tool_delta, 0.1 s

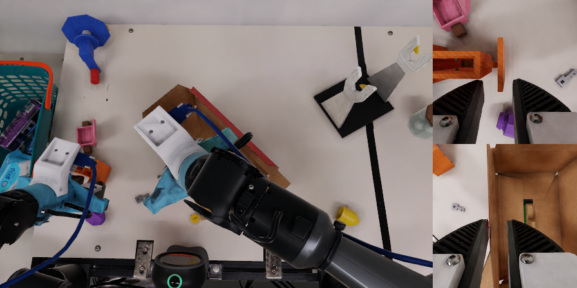R -67 517 115, -30 90 31, 72 1 69, 18. L -273 628 92, 9 94 32, 96 1 -29, 28. Camera 700, -1 96 27, 100 1 0

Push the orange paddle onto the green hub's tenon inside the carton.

R511500452503508501499 L499501504499501499496
